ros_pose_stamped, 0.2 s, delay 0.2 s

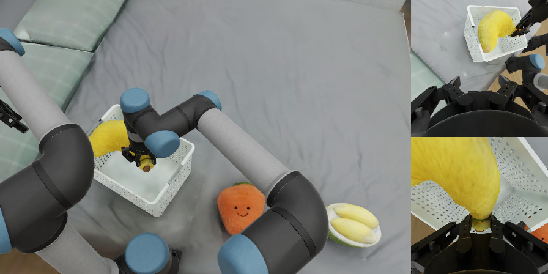R 264 357 221, -12 1 -99, 47 -88 -6, 35. L 224 724 345, 0 -46 -89, -50 -77 40, 85. Camera -150 36 1180, 50 14 -86, 28 -96 0
right_pose: {position: {x: 0.2638, y: 0.3568, z: 0.2208}, orientation: {x: -0.968, y: -0.242, z: 0.060, w: 0.018}}
right_gripper: {position: 0.0346}
left_pose: {position: {x: 0.2242, y: 0.7240, z: 0.3453}, orientation: {x: 0.938, y: -0.251, z: 0.063, w: 0.229}}
left_gripper: {position: 0.0849}

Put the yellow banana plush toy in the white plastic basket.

right_pose: {position: {x: 0.2515, y: 0.3417, z: 0.1056}, orientation: {x: -0.969, y: -0.242, z: 0.044, w: 0.012}}
right_gripper: {position: 0.0004}
left_pose: {position: {x: 0.2242, y: 0.7240, z: 0.3454}, orientation: {x: 0.939, y: -0.251, z: 0.063, w: 0.229}}
